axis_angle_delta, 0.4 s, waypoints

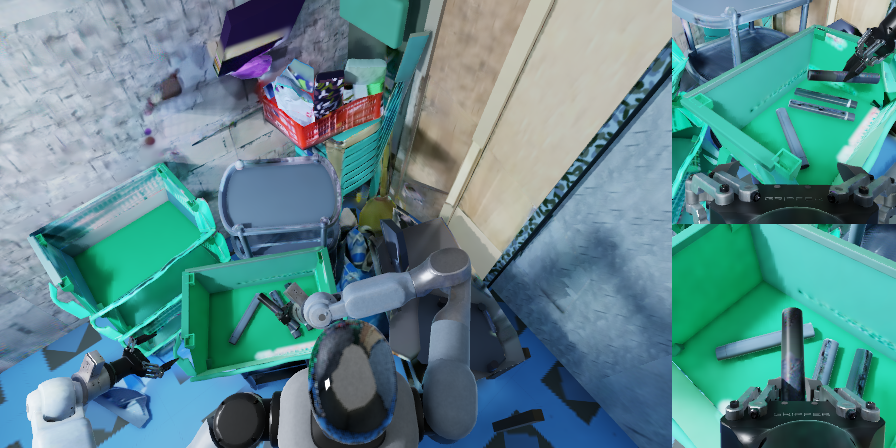R 358 188 216, 30 47 -83, 77 -64 -8, 26. L 230 495 302, 57 -51 -64, -67 -75 0, 103. Camera -104 39 1430, 55 -3 -83, -3 -100 2

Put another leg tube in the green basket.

right position: -1.4 3.0 -10.5; rotation: -0.32 0.95 -0.04 4.1; gripper: 0.0
left position: 0.0 0.0 0.0
